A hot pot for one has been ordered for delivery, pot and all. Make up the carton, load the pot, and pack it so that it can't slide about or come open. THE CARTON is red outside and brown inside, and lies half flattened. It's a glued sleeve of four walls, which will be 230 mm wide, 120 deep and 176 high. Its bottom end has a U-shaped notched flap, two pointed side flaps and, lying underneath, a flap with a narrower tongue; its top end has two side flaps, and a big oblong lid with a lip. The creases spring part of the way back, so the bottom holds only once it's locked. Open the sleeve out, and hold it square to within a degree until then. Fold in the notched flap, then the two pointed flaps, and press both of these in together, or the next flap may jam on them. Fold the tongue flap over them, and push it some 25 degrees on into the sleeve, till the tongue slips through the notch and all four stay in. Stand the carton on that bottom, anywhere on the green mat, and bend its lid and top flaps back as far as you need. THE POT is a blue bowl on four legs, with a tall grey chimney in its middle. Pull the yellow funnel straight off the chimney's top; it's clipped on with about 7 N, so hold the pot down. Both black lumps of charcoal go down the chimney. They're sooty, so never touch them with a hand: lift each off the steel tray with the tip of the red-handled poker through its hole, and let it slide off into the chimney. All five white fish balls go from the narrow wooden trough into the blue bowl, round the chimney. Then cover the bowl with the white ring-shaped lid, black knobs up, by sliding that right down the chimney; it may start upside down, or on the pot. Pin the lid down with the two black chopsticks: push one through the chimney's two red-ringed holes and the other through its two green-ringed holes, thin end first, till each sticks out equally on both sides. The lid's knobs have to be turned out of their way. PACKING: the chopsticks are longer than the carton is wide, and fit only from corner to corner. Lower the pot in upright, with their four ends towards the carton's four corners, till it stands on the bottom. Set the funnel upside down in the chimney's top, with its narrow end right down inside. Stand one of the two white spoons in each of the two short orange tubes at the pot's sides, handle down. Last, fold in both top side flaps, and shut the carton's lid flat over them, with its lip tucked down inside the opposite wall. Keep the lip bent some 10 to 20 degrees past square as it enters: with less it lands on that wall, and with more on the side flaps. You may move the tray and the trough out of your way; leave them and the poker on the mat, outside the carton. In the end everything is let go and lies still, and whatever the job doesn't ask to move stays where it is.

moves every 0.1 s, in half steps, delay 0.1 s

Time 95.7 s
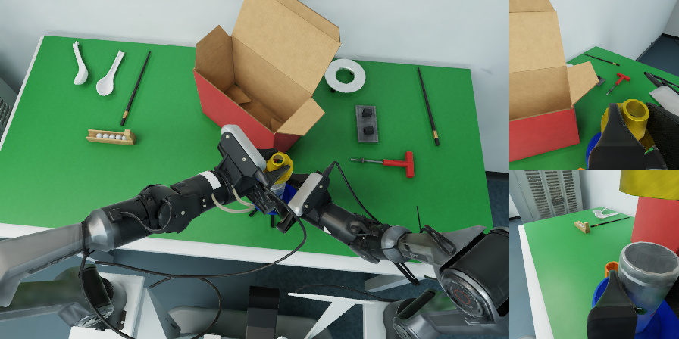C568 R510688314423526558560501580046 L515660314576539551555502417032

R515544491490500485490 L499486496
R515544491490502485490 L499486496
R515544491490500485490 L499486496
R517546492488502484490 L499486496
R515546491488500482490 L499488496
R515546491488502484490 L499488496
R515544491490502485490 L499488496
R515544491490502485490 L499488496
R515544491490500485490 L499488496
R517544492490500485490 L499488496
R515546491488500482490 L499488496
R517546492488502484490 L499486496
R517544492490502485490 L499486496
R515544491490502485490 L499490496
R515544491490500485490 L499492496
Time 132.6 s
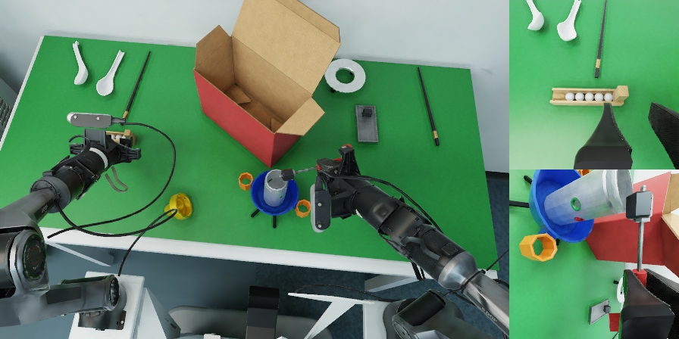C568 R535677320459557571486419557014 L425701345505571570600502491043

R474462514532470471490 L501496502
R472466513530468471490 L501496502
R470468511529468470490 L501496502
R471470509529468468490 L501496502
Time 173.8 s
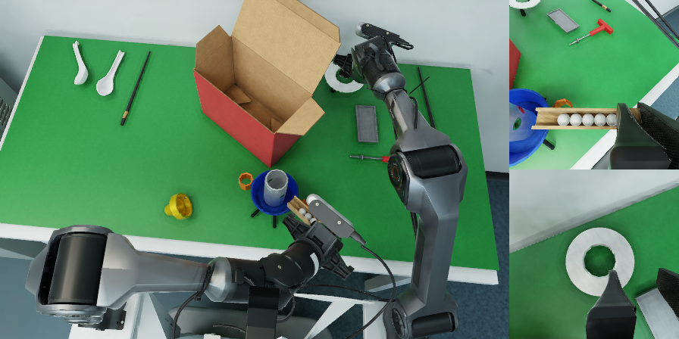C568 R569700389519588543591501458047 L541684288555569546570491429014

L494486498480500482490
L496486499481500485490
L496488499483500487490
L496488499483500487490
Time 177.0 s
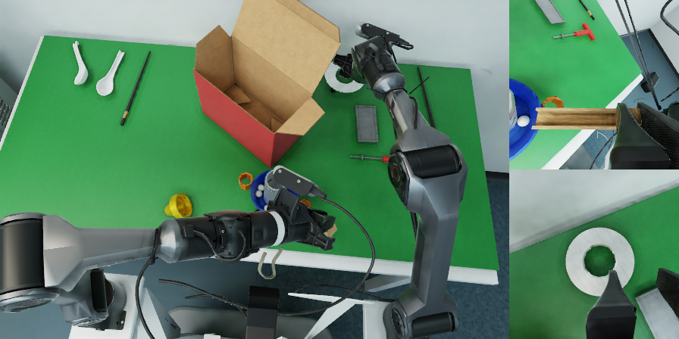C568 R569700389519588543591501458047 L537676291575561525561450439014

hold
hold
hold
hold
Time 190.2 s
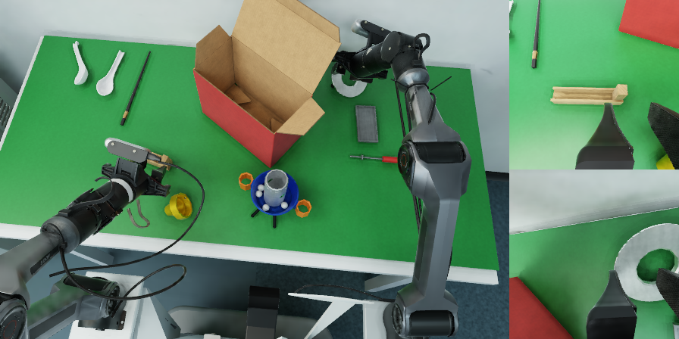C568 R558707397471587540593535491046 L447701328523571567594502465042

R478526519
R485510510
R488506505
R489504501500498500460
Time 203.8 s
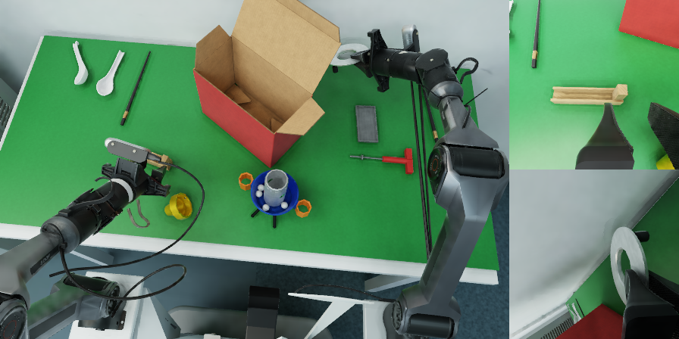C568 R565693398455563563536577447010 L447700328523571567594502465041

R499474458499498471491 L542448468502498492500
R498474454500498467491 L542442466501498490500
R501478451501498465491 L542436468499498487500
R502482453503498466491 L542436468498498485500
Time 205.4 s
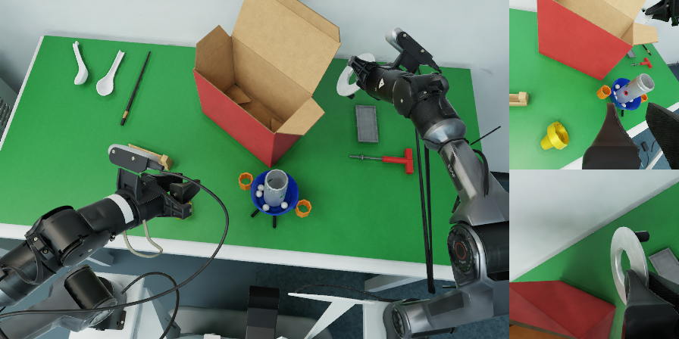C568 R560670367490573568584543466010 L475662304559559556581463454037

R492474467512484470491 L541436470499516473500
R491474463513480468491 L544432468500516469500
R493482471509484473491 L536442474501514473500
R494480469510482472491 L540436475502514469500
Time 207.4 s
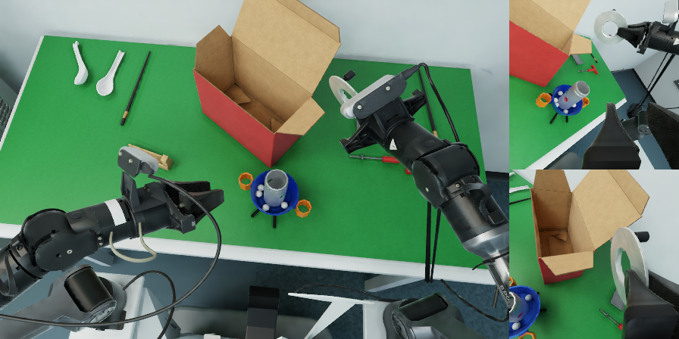C568 R547646336474554580580465549010 L488645294582539542557439445037

R469494484521464475491 L500486506
R466494481521466475491 L500486506
R464496480521466475491 L499490504
R462496480521466475491 L499494502
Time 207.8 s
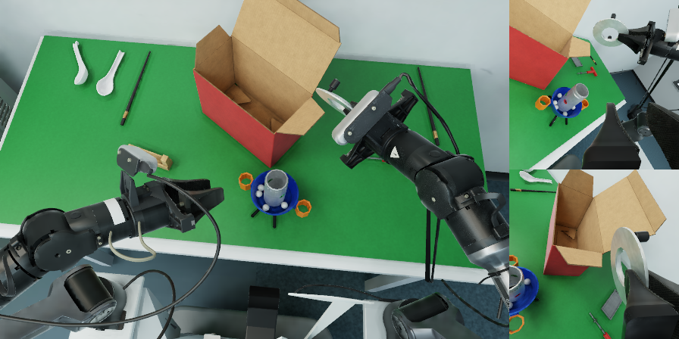C568 R543645332465551579562449560010 L488644294582538543557439444037

R462496480521466475491
R460496479522468473491
R459498477522468473491
R462498480521472475491
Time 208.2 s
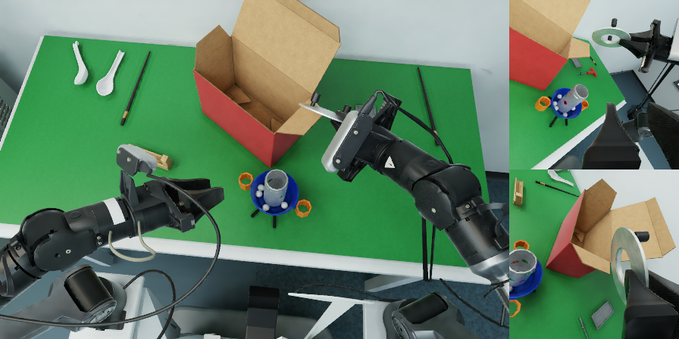C568 R536644327456549576540435565010 L488644295582537543557440444037

R469500484521474477491
R476500488518480480491
R485500496512488487491
R486500498510490492491
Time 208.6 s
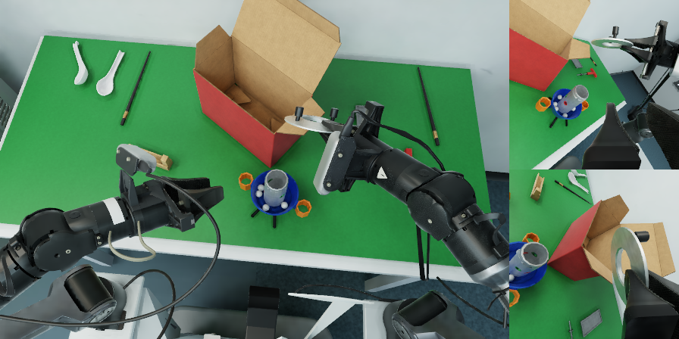C568 R531644323451548573523426563010 L488643295582537544557440444037

R488502499511492490491
R486500496511490489491
R485500496508490492491
R486502498509490490491
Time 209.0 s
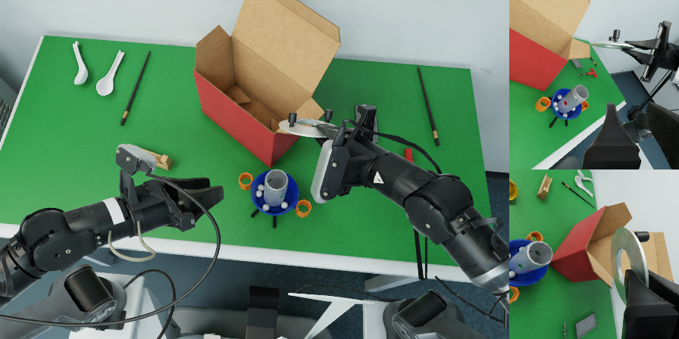C568 R529644321449547572514422562010 L488643295582537544557439444037

R488502499508492492491
R491502502505494495491
R495502505
R498502506
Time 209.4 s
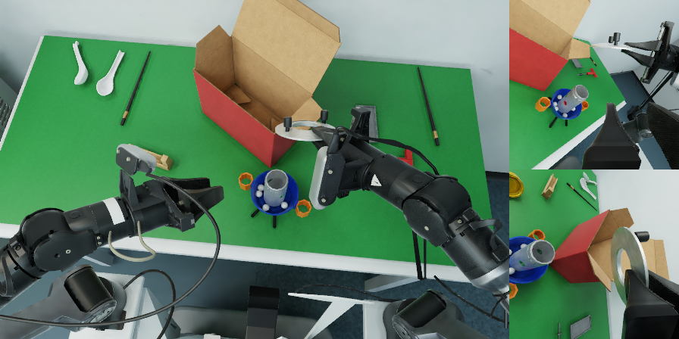C568 R527644319447547570507420559010 L488643295582537544557439444037

R498502506
R498502506
R498502506
R498502508
R500502508
R500502506
R498502506
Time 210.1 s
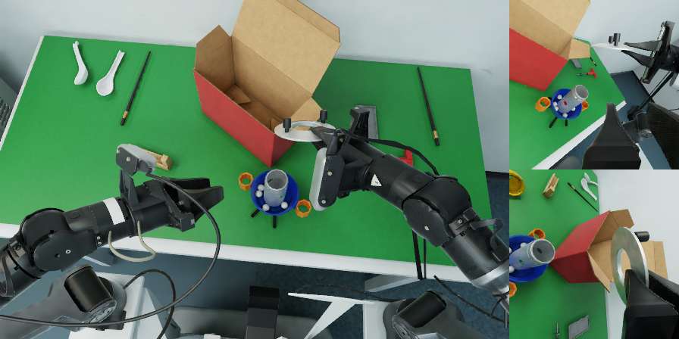C568 R527643319447547570506419559010 L488643295582537543557439444037

R498502506
R498502508
R500502508
R500502508
R498502506
R498502506
R498502508
R500502508
R500502508
R500502508
R498502508
R498502508
R498502508
R500502508
R500502508
R486502496506492491491
R473500485513482483491
R463500476519472476491
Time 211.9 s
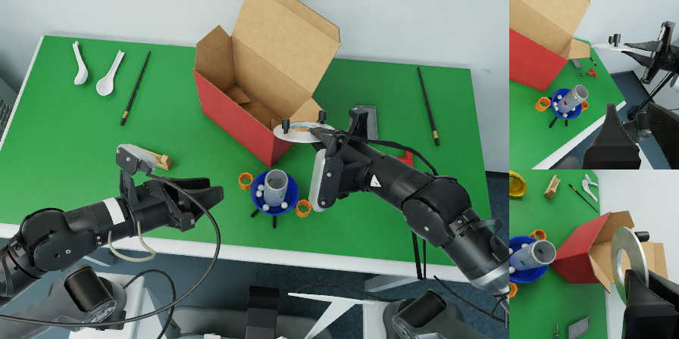C568 R526644318446547569504419558010 L488643295582537543557439444037

R462496473524470473491
R462494473526468472491
R460492473526468472491
R460494473526470472491
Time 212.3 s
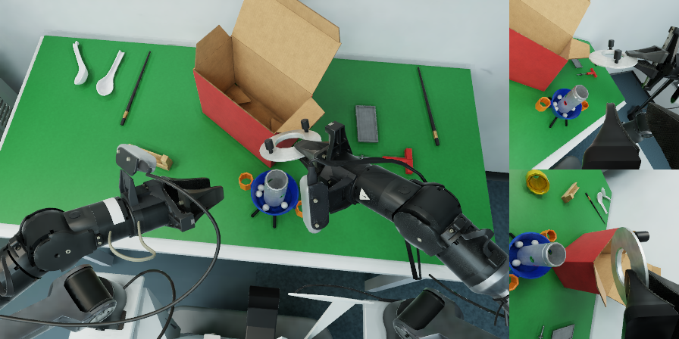C568 R520644312440549563481415548010 L488643295582537543557439444037

R460494473526470474491
R461498475525472476491
R464500480523474477491
R469502485520480480491
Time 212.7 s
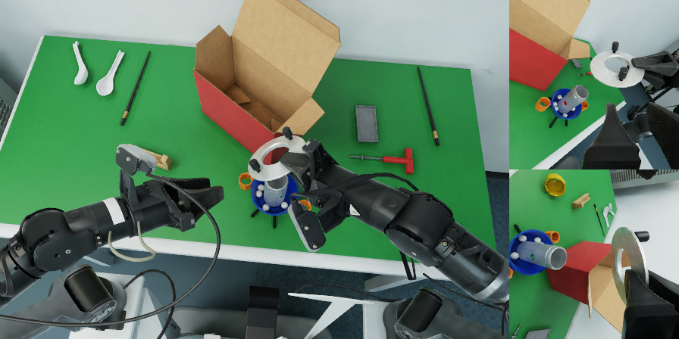C568 R515643307436550559464413534010 L488643295582537543557439444037

R478502496514488487491
R480504499511490490491
R482504499510490492491
R478504496511490490491
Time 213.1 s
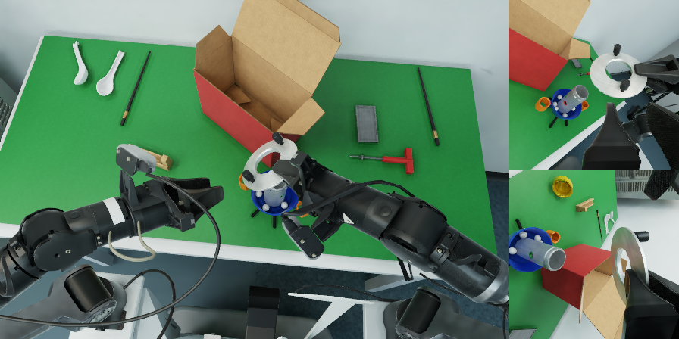C568 R511643303435550556454414522010 L488643295582537543557439444037

R478502496511490490491
R478502498511490490491
R480502499510490492491
R483502502508494494491
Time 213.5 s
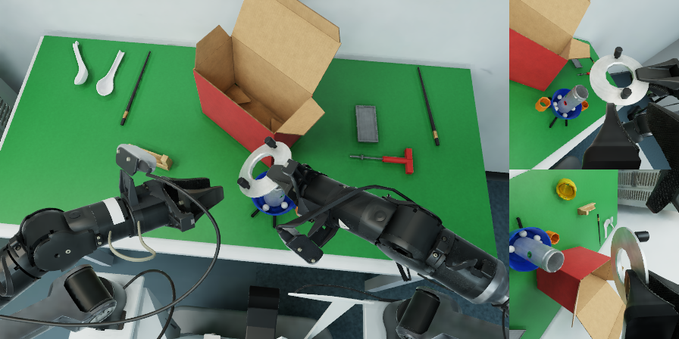C568 R509644301433551555449416515010 L488643295582537543557439444037

R488504505505498495491
R490502508
R491502510
R491502510
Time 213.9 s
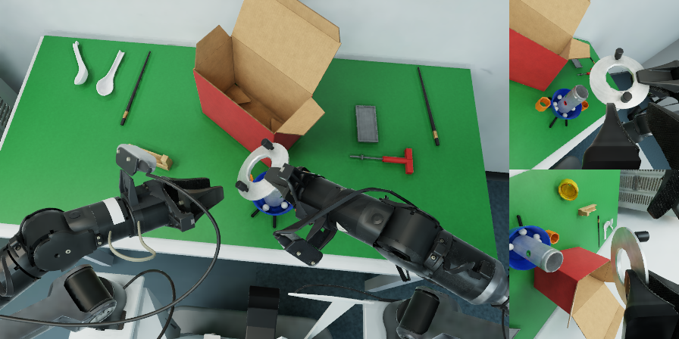C568 R509644300433551554446417512010 L488643295582537543557439444037

R491502510
R491502510
R491502510
R491504510
R492504508
R492502506
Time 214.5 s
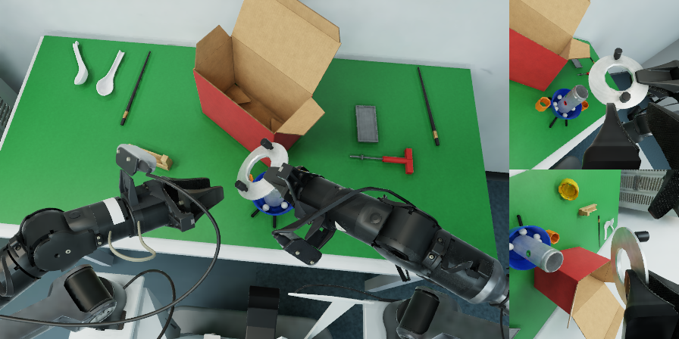C568 R508644301434551554446417512010 L488643295582537543557439444037

R494498507
R494500507
R494500507
R492500506
R492500506
R492500506
R494498507
R494498507
R493498504
R493498504
R495498505
R494498507
R494498507
R495500505
R493500504 L515506504498500499500
R493500504 L529512508496498501500
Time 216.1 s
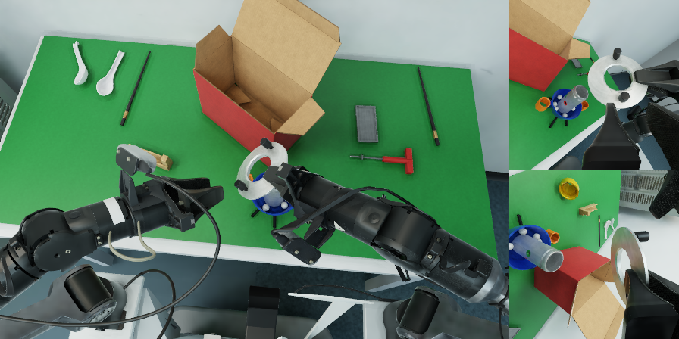C568 R508644301434551555446417513010 L488643295582537543557439444037

R494500507 L530512510
R494500507 L529518514494496500500
R495500505 L526516511
R493500504 L525514509495498503500
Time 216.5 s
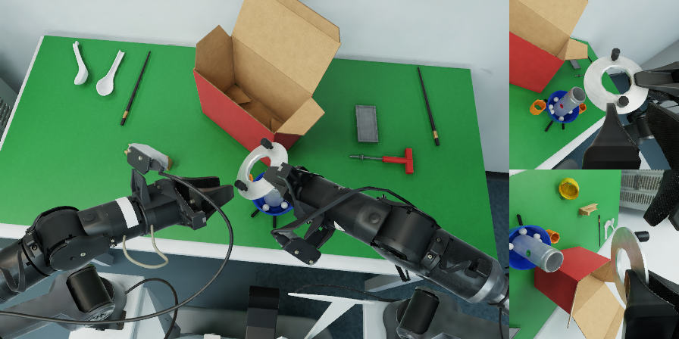C568 R508644301434551555446417513010 L492644296582537544556439445037

R493500504 L521514508
R494500507 L518514509
R494500507 L518512509496498501500
R495500505 L517510507
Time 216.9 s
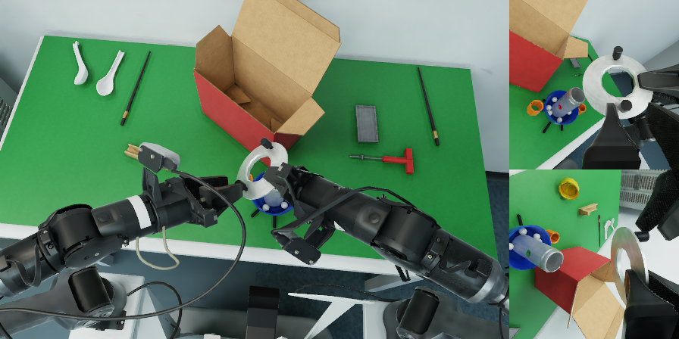C568 R508644301434551555446417513010 L495646296582538543557439446037

R493500504 L515510506
R493500504 L509508504
R494500507 L507506504
R494500507 L506504502498498501464
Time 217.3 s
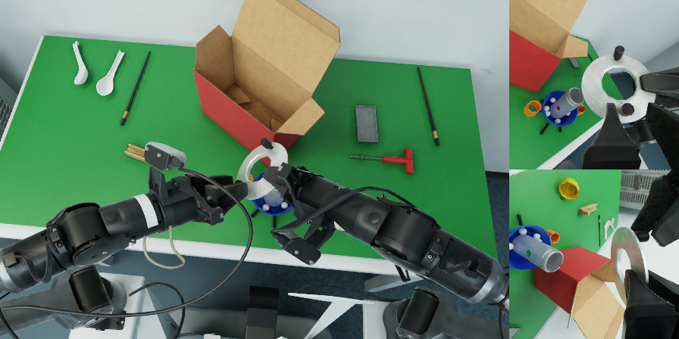C568 R508644301434551555446417513010 L497646297582538543557438447037

R495500505 L504506501498498501464
R493500504 L503506503496498501479
R492500506 L504504501498500499488
R492500506 L504504501498500499488
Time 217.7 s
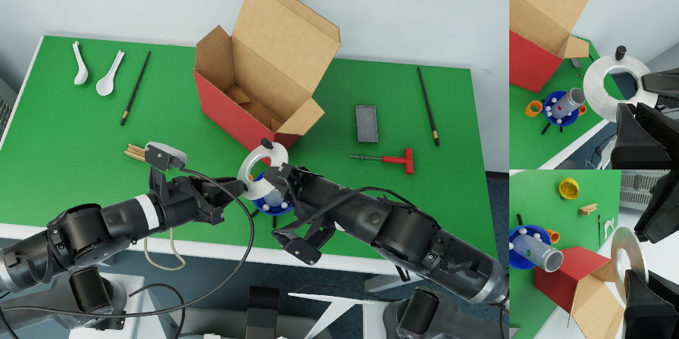C568 R508644301434551555446417512010 L497647297581539544558439447013

R492500506 L504504501498500499488
R492500506 L504504501
R492500506 L504504501
R492500506 L504504501
R492500506 L504504501
R495500505 L504504501
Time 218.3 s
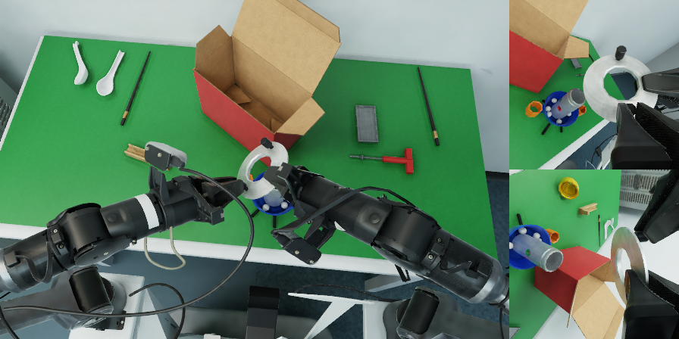C568 R508644301434551555446417512010 L497646297581539544558439447013

R495500503 L504504499
R495498503 L504504499
R495498503 L504504499
R496498501499500502521 L504504499
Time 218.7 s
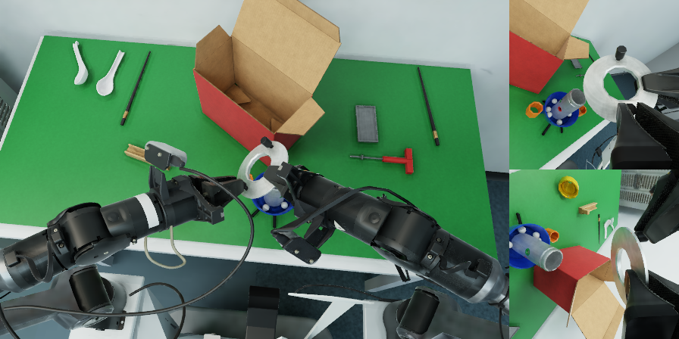C568 R508644301434551555446417512010 L497646298581539544558439446013

R496498501499500502521 L504504499
R496498501501498502515 L505502497
L501500498
hold
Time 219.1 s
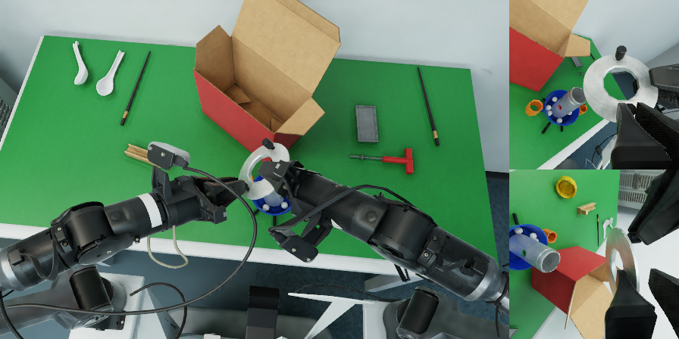C568 R507644302434551555446417512029 L497648298581540544559438448013

hold
hold
R517492484
R529482475
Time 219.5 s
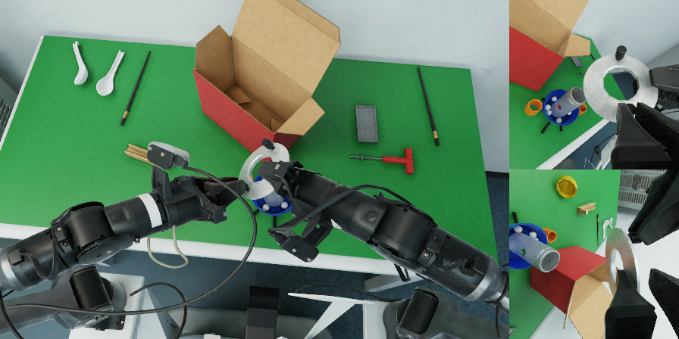C568 R507643302433550555446417511029 L497648298581540544559438448013

R537478469
R531484475 L498504501
R529490477 L498504501
R528492479495502497500 L498504501
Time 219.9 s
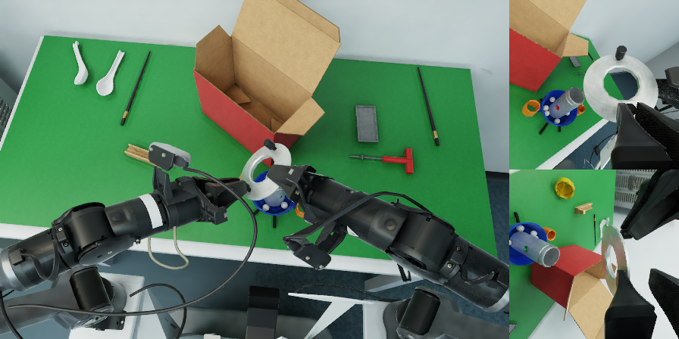C568 R511640299432549555447415510029 L498647297581539543558438447013

R528490479
R525490482
R525494484
R523498485497502495500 L499496502
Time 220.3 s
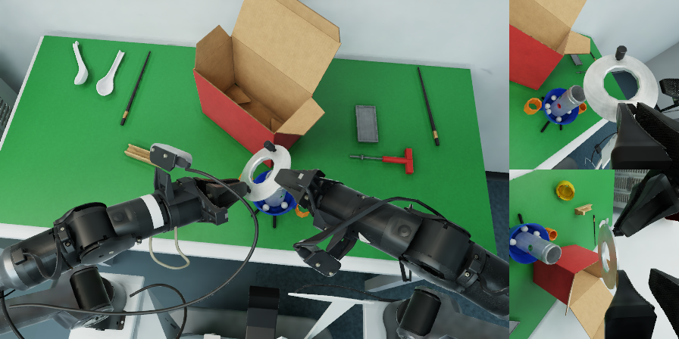C568 R513637296432548555448415510029 L498649297581540543559438448013

R524498486497502495500 L499496502
R524498486497502495500 L499496502
R521500491497502495500 L499494502
R516502494497502495500 L499494502
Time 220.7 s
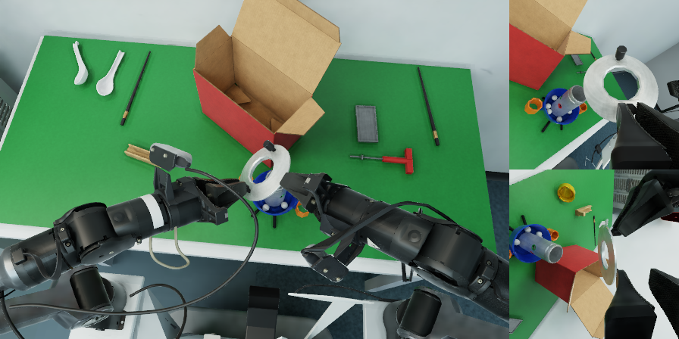C568 R515636294432549554448415511029 L498649297581541543559438448013

R514504495497502495500 L499494502
R514506495497502495500 L499494502
R513506497497502495500 L499494502
R513506497497502495500 L499494502
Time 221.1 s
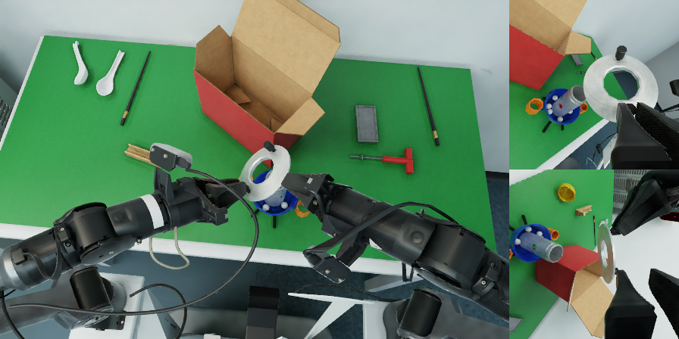C568 R516636294432549554448415511029 L498649297581541543559439447013

R513506497498502493500 L499494502
R512506495500502494500 L499494502
R512506495499502496500 L499494502
R511506497 L500494500
R513508499497502495500 L500494500
R513508499497502495500 L499494502
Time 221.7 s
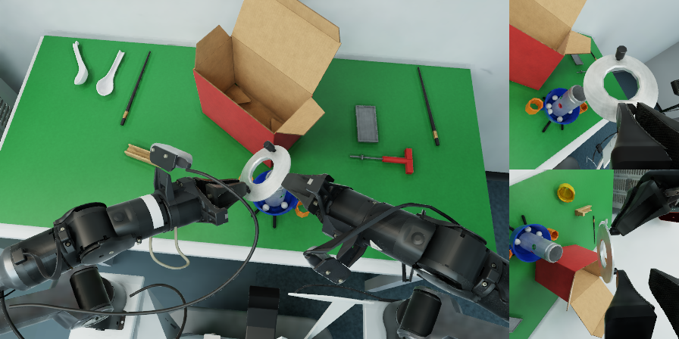C568 R516635293431548554448415510029 L498649297581541543559439447013

R511508497497502495500 L499494502
R513508497497502495500 L499494502
R513508497497502495500 L499494502
R511508497497502495500 L499494502
R513508499497502495500 L499494502
R513508499497504495500 L499494502
R513508499497504495500 L499494502
R511508497497504495500 L499494502
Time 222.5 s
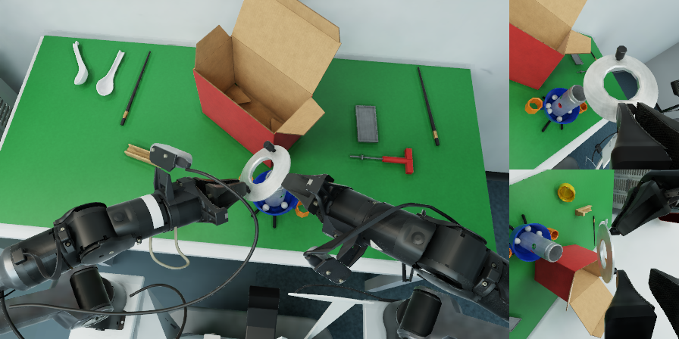C568 R516635293431548554448415510029 L498649297581541543559438448013

R513508499497502495500 L499494502
R513508499498502493500 L499494502
R511508497498502493500 L499494502
R513508497497502495500 L499494502
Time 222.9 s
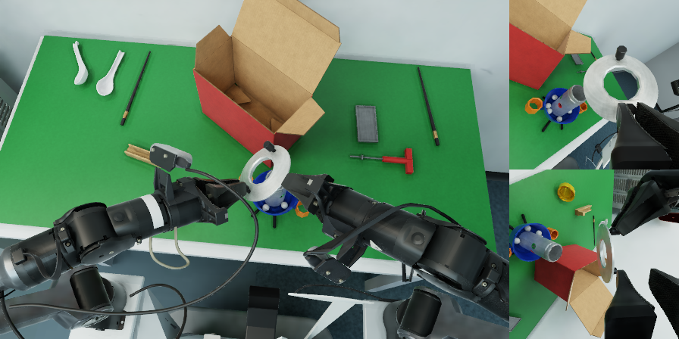C568 R516635293432548555448415510029 L498649297581541543559438448013

R513508497497502495500 L499494502
R513508499497502495500 L500494500
R517518498487512503500 L509512506505502514490
R523530500479524511500 L515528512509504527490
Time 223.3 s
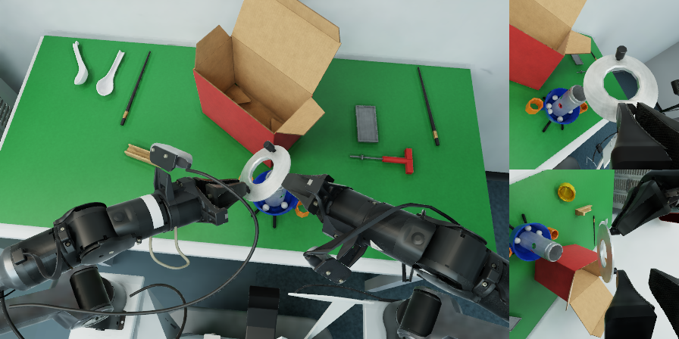C568 R516635293432548555448415510029 L498649297580541543559439447013

R527540501471532517500 L521540516514504539490
R528544505471534517500 L523546516516504541490
R528544505472534519500 L522550518517500544490
R528542505472534519500 L522546518520500542490
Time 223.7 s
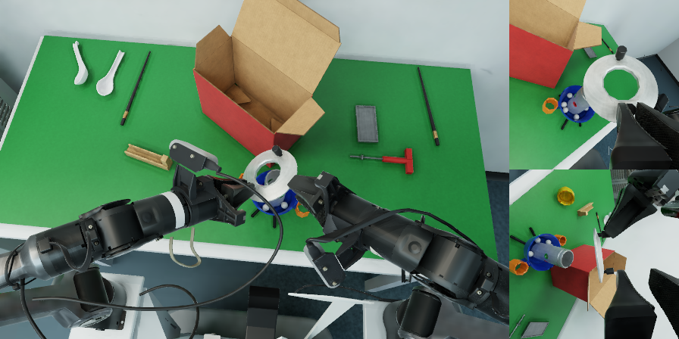C568 R518640294435549558461413530029 L501657300571555544569457442013

R528542505472534519500 L524544519520498541490
R528542505474536520500 L522544518522498541490
R526542503474536520500 L522544518525496540490
R528542505474536520500 L520544520525494540490
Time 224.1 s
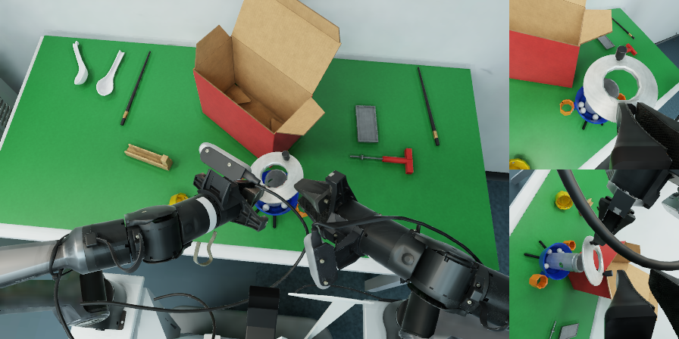C568 R520645294438550561479415548029 L505665302557565550576481438013

R531544506474538520500 L512526516518494525490
R531546506474538520500 L503510511511496513490
R531546506474540520500 L498496506505496503490
R533544507475540518500 L497494503
